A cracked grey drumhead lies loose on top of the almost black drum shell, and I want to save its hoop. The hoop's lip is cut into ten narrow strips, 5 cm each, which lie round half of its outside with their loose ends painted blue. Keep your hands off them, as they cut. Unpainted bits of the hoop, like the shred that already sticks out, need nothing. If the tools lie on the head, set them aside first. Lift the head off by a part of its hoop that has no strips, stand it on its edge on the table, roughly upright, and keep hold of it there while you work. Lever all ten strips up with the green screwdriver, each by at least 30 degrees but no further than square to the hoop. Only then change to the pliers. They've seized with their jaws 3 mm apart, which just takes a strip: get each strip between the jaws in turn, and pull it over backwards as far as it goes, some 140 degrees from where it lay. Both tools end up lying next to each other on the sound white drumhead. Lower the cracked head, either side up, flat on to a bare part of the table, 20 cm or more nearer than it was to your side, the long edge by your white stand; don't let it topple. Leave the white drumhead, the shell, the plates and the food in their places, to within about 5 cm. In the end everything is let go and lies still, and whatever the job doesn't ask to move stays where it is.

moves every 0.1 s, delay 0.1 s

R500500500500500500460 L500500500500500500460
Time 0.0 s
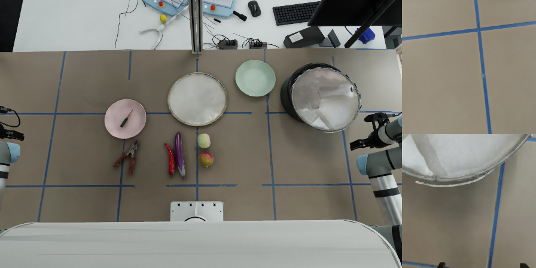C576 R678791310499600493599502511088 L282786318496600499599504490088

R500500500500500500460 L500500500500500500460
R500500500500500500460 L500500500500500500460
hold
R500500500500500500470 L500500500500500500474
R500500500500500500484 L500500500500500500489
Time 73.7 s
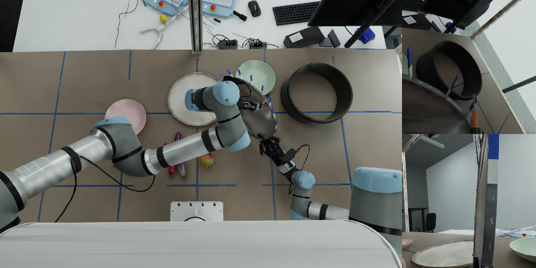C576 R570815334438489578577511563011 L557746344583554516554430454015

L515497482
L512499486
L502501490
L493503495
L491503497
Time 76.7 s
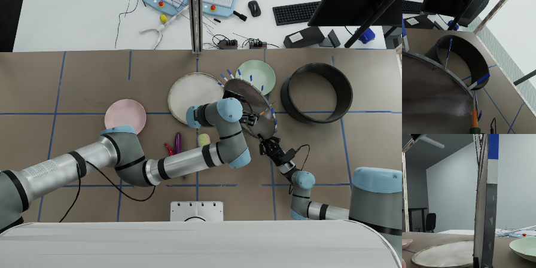C576 R570815334438489578577511563011 L555753334579559520559440445015

L500504498502500502490
L500504499
L500503499
L500502500
hold
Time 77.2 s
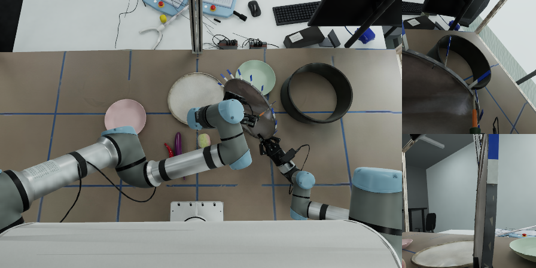C576 R570815334438489578577511563011 L555754334578559521560442444015

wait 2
L502501502
L504502504
L509502507
L512503510
L515503513
L514502513
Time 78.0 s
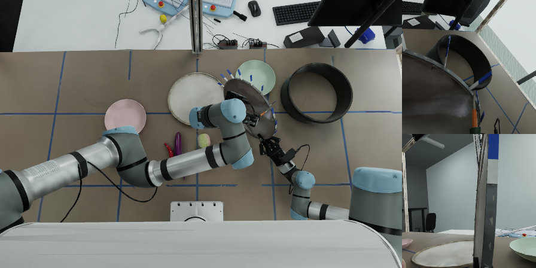C576 R570815334438489578577511563011 L557755335577560521560442444015

L513505507
L511507500
L511503495
L513498490
L512495490
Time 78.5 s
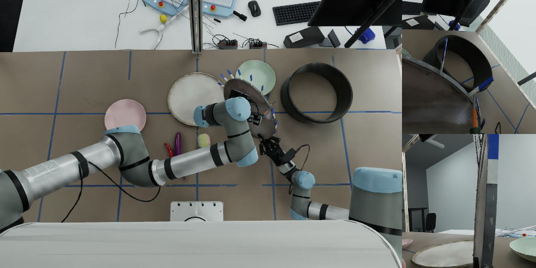C576 R570815334438489578577511563011 L560757337577560521560443444015

L513493488
L513493486
L514493484
L514494484
L514497483
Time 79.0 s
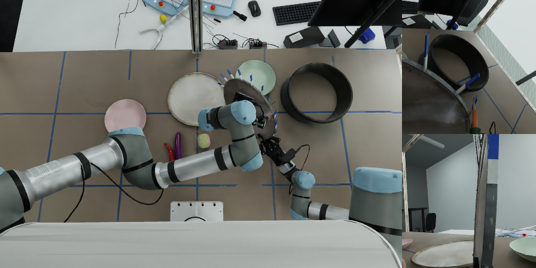C576 R570815334438489578577511563011 L564755333577560521560443444015

L514501482
L514504482
L511505484
L502504489
L494503493
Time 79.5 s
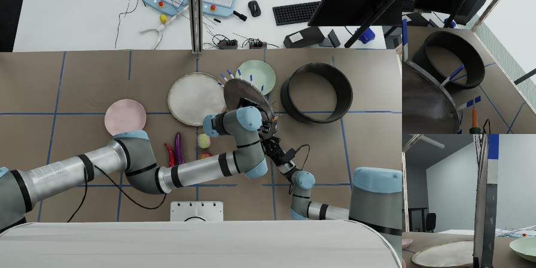C576 R570815334438489578577511563011 L568755328577560521560442444015

L488501494
L483502495
L482502494
L482502494
L485502494
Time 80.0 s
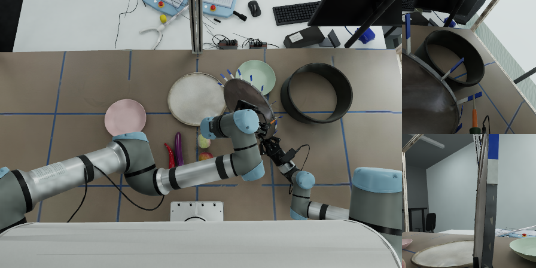C576 R570815334438489578577511563011 L565755326577560521560442444015

L489505495501501501490
L492508497502501502490
L495510498503501503490
L496511498504501503490
L497511498504501503490
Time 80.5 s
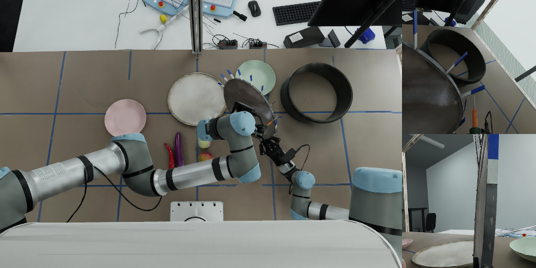C576 R570815334438489578577511563011 L563756324577560522560444443015

L497512499504501503490
L497511499503501503490
L497511499503500503490
L497510499502500503490
L497509499502500503490
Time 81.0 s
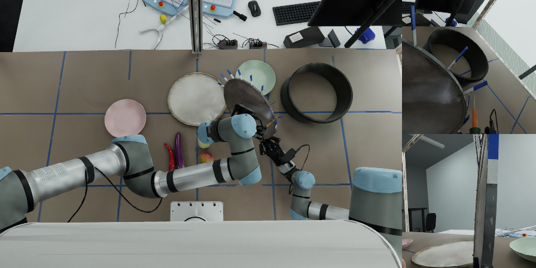C576 R570815334438489578577511563011 L562759324575561523561448440015

L497508500
L498507500502500502490
L498506500
L499505500
L499505499502501501490
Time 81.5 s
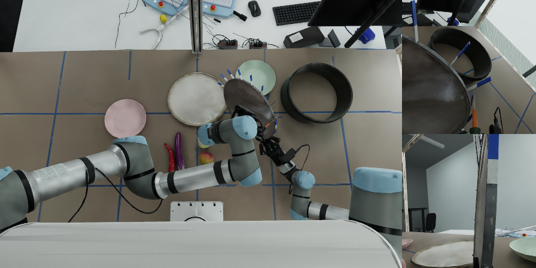C576 R570815334438489578577511563011 L562761323574563524562451439015

L498506499
L498506499502501502490
L498507500
L498507500
L498507500501500502490
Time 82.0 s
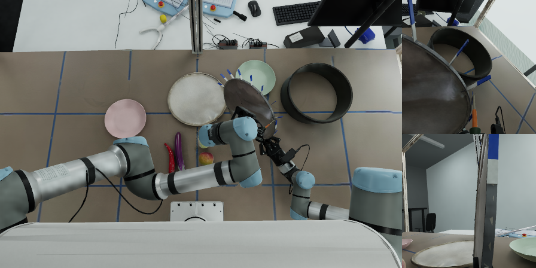C576 R570815334438489578577511563011 L562762323574563525562452438015

L498506500
L498504500
L499503500
hold
hold
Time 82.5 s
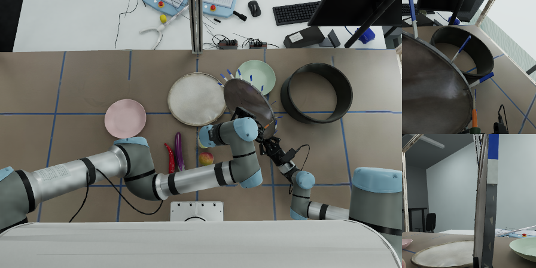C576 R570815334438489578577511563011 L561763323573564525563454437015

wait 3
L502501502
L504501504
L509502508
L513501511
L516501514
L516501514
L513505508
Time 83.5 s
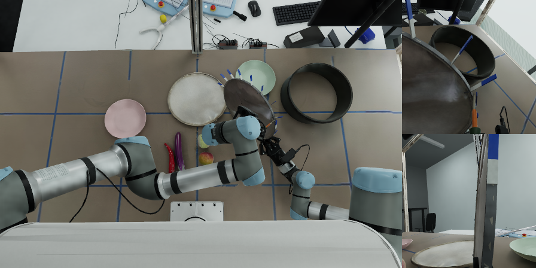C576 R570815334438489578577511563011 L564765325572564525563454437015

L510508502
L511505495
L512502490
L512499488
L514498486
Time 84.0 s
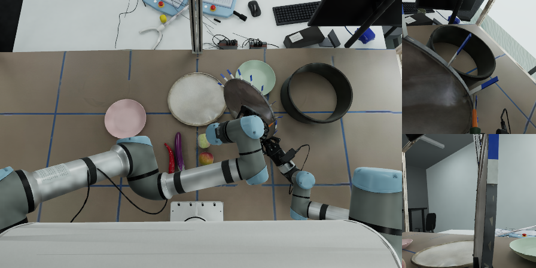C576 R570815334438489578577511563011 L567767326572564525563454437015

L514498484
L515499482
L515499482
L514503482
L513507483
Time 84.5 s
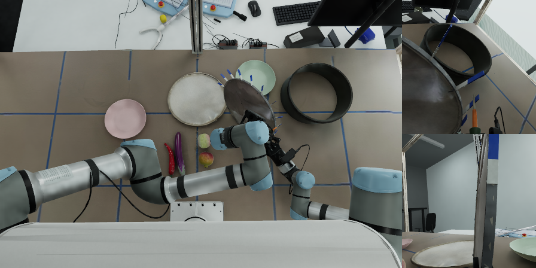C576 R570815334438489578577511563011 L571767321572564526563454437015

L512510483
L510510486
L502506490
L494501495
L488498495
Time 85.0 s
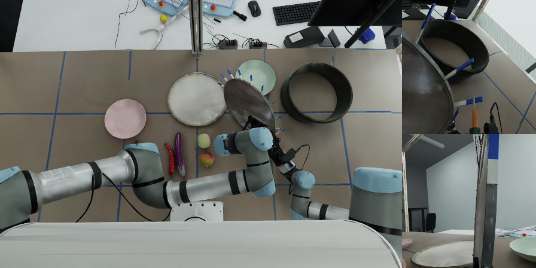C576 R570815334438489578577511563011 L574770317572564526563454437015

L483498495
L482498495
L483498494
L486499495
L489503496501501500490
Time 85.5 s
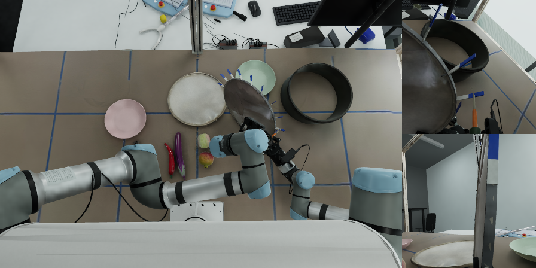C576 R570815334438489578577511563011 L570769315572564525563454437015

L492506498
L493508500502501501490
L495509500
L496509501
L496508501
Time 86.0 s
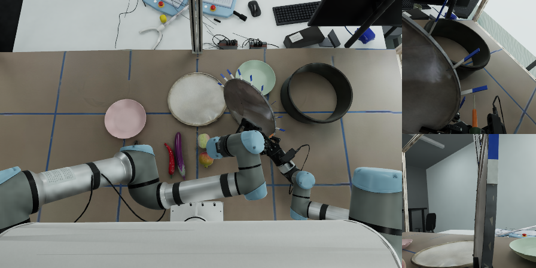C576 R570815334438489578577511563011 L567770314572564526563455436015

L496508501501500501490
L497507501
L497507501
L497506501501500501490
L497506501
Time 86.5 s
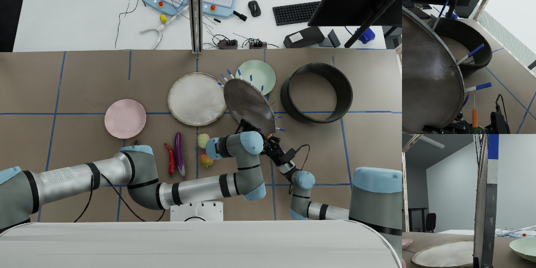C576 R570815334438489578577511563011 L566772315572564526563456436015

L497506501
L498506501
L498506500501501501490
L498505500
L498505500
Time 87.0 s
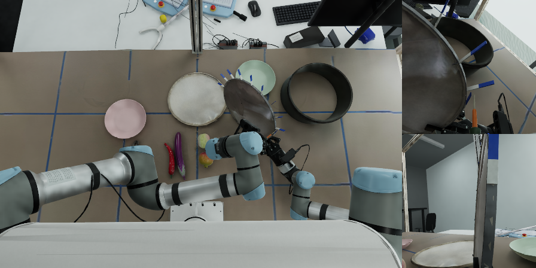C576 R570815334438489578577511563011 L566774315571565527563457435015

L498505501
L498505501
L498505501
L498505501501500501490
L498505501
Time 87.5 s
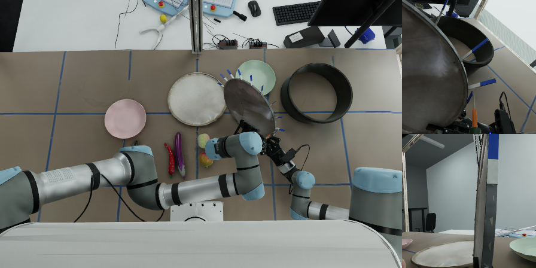C576 R570815334438489578577511563011 L565775315571565527563458435015

L498504500
L498504500
L498503500
L499502500
hold
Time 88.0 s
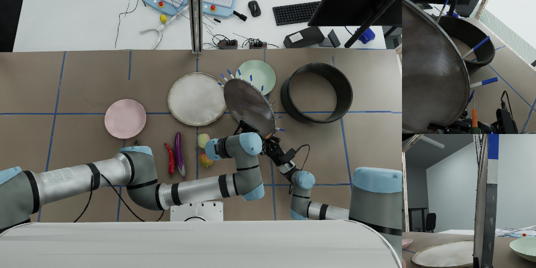C576 R570815334438489578577511563011 L565776315571565527563459434015

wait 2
L501502502
L504502504
L508503508
L513502511
L517500514
L517499514
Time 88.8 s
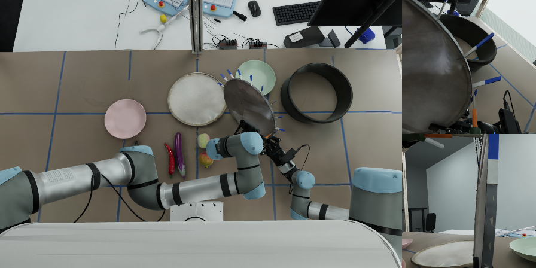C576 R570815334438489578577511563011 L566778316570566527563459434015

L513504509
L509508505
L509507497
L511505492
L512503489
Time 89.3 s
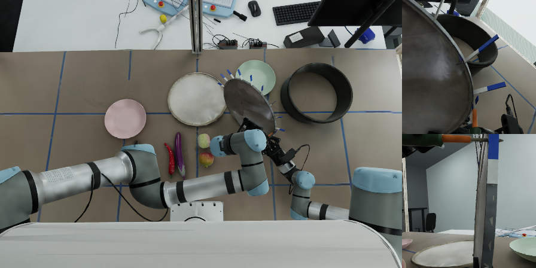C576 R570815334438489578577511563011 L569780318570566527563459434015

L513502486
L514503484
L514505483
L514505483
L512509484
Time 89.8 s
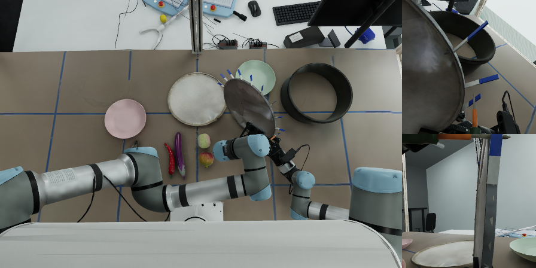C576 R570815334438489578577511563011 L572782314570566527564459434015

L510511486
L509513487
L507513489
L502507492
L497501495
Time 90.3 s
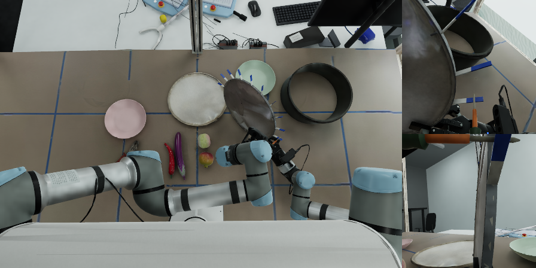C576 R570815334438489578577511563011 L575786310570566527563459434015

L493498498
L490496498
L489496497
L489496497
L490496497
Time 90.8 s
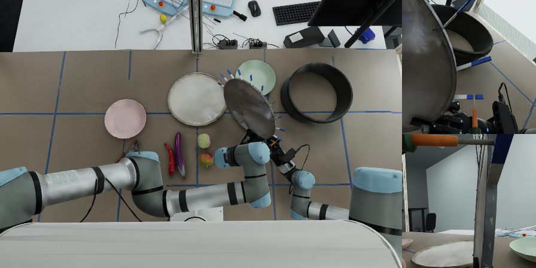C576 R570815334438489578577511563011 L573786309571565527563459434015

L491497497
L492497497
L493497497
L494497497
L495497497
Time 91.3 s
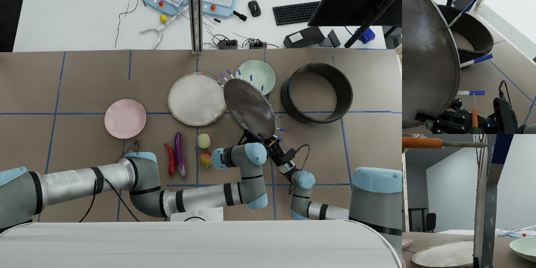C576 R570815334438489578577511563011 L570785308571565527563459434015

L496498497
L496498497
L496498497
L497498497
L497498497
